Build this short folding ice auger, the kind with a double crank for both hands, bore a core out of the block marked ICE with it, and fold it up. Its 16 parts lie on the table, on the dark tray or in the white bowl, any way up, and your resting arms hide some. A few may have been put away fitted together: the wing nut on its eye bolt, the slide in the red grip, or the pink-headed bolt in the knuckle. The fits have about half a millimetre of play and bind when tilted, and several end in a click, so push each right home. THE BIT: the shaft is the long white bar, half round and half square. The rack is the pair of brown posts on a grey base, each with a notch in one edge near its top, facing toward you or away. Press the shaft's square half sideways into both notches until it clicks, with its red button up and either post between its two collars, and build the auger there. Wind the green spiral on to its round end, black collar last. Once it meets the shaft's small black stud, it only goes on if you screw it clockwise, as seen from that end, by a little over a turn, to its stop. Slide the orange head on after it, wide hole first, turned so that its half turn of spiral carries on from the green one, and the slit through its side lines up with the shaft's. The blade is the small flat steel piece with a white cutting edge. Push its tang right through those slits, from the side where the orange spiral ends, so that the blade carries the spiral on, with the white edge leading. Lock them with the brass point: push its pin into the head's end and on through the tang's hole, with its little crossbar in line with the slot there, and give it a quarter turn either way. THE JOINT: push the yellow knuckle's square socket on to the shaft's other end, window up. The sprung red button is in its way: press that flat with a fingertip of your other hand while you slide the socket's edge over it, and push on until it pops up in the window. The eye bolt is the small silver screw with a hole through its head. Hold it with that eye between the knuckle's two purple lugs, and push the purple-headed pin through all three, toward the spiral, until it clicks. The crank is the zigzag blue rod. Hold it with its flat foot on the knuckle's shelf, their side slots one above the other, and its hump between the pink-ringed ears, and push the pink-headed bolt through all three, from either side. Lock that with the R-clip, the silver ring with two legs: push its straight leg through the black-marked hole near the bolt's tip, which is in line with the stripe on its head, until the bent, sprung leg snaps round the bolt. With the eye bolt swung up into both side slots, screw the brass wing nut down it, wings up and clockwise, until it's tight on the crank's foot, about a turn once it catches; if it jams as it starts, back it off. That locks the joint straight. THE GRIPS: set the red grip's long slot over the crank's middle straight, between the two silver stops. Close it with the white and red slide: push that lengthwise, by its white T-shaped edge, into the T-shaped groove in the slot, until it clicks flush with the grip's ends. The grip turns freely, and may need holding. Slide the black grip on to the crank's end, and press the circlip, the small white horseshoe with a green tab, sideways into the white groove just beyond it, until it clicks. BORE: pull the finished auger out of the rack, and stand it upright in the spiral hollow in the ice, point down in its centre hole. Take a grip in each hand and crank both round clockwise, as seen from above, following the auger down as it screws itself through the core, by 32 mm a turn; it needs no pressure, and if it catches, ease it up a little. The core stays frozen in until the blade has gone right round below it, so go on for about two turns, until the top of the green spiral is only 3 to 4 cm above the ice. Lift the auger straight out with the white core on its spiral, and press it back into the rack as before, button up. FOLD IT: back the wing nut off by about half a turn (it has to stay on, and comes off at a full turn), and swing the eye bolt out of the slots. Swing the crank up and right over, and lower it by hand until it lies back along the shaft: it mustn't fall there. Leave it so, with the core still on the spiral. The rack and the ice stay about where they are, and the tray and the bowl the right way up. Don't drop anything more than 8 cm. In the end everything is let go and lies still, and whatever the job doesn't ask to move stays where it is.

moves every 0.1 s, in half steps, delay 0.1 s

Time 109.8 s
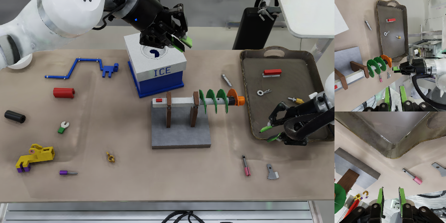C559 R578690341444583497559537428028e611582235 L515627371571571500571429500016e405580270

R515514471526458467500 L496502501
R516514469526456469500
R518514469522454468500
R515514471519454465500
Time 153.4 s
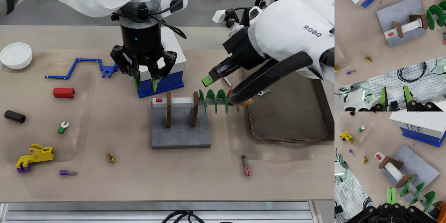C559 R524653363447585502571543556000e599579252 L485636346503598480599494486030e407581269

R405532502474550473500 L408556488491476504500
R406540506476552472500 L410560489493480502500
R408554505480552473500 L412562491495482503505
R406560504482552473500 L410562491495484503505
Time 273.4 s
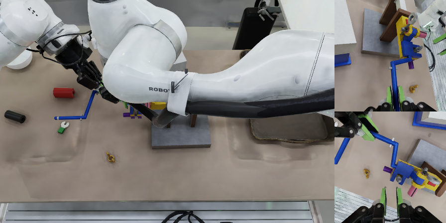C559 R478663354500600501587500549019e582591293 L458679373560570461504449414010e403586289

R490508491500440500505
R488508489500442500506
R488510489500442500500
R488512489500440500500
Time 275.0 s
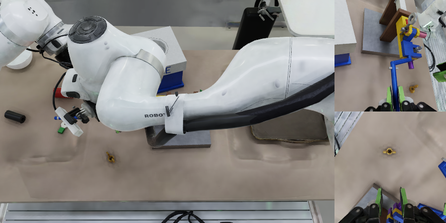C559 R467676343500600500425500566032e580599303 L458679373560570461504449414010e403586289

R488524491500442500500
R488526491500440500500
R488526489500440500500
R486530488500440500500
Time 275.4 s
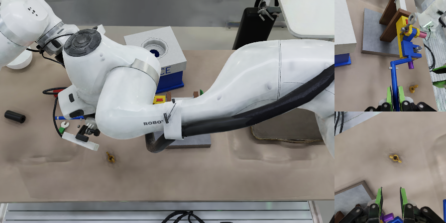C559 R465681340499600500405500532032e580601306 L458679373560570461504449414010e403586289

R488530491500440500500
R486532490500440500500
R486532490502442500500
R486532488502442500500
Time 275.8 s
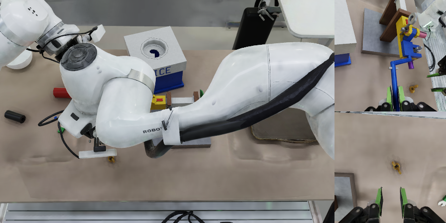C559 R463687337500600499401499486032e578605310 L458679373560570461504449414010e403586289

R488534489500440500500
R488534489500440500500
R486536490500440500500
R491522494500468498500
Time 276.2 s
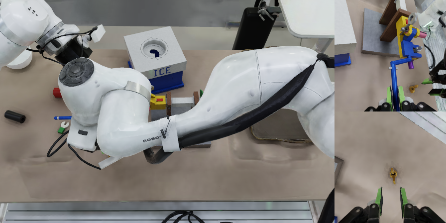C559 R460694335500600499418499443032e577609313 L458679373560570461504449414010e403586289

R496508501500494498500
R501498504
hold
hold
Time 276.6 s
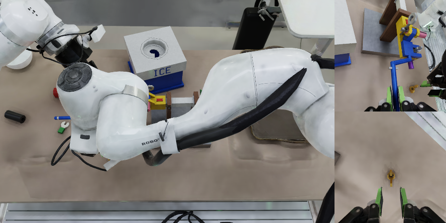C559 R460695334500600500423500437032e576611314 L458679373560570461504449414010e403586289

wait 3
R498528501
R498550501
R494544501
R496532501
R498524500
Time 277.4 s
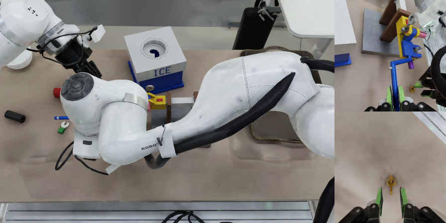C559 R459703334501600499423500436032e575613315 L458679373560570461504449414010e403586289

R498532500
R498524500
R500514502
R498514500
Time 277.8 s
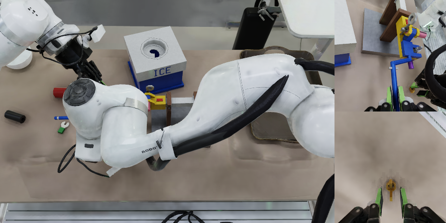C559 R459708334501600500423500436032e574615316 L458679373560570461504449414010e403586289

R498518500
R498518500
R500514500
R499514498
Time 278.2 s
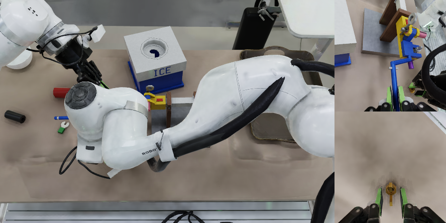C559 R459711334501600500423500436032e573615317 L458679373560570461504449414010e403586289

R499512498
R498506500
hold
hold
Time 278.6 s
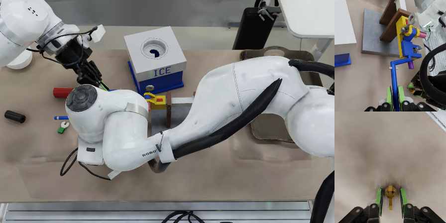C559 R459713334501600500423500437032e573616317 L458679373560570461504449414010e403586289

hold
hold
R502502500
R502504499500500502500
R502504499
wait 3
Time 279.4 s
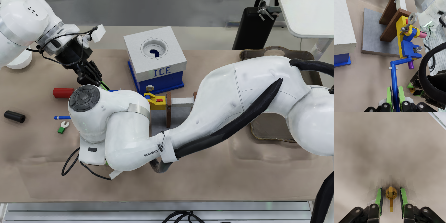C559 R459713334500600499423499436032e574616317 L458679373560570461504449414010e403586289

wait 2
R502500500500500500468
R500498500500500500468
R500500500500498500471
R500500500500498500481
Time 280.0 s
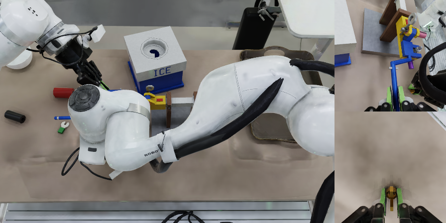C559 R459713334500600499423499436019e574616317 L458679373560570461504449414010e403586289

R500500500500500500481
R500500500500500500481
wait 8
R500478500
R500454500
R502440499
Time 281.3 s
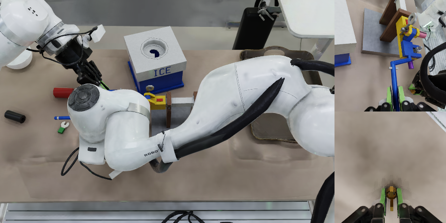C559 R459709334499600500423499436019e574614316 L458679373560570461504449414010e403586289

R502444499
R502474500
R502492500
hold
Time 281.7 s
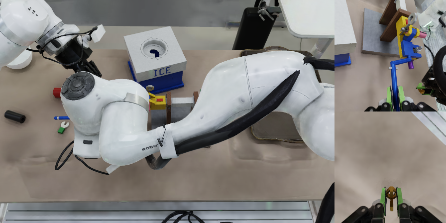C559 R459702334500600500423500436019e575611314 L458679373560570461504449414010e403586289

hold
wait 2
R511462515498510500490
R524422530496520499490
R536396539496522499490
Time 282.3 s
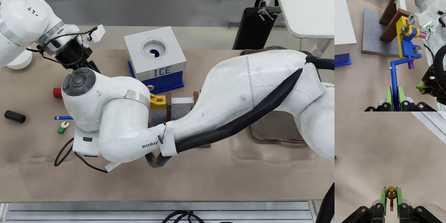C559 R461697336500600499420499440019e576610313 L458679373560570461504449414010e403586289

R535404535496522499490
R534418537495526497490
R535418541495528497490
R540418547495530497490
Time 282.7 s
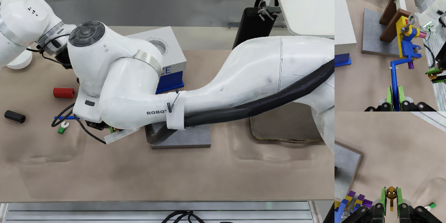C559 R468678345500600496410498457019e581603309 L458679373560570461504449414010e403586289

R542422549495532497490
R548432557493534496490
R551440562493538496490
R532480537497524497490
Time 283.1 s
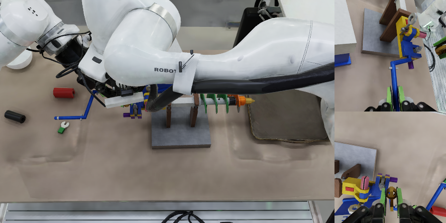C559 R477662357500600492402499481019e583601307 L458679373560570461504449414010e403586289

R512516509499508498490
R498540489
R499538496
R502518499
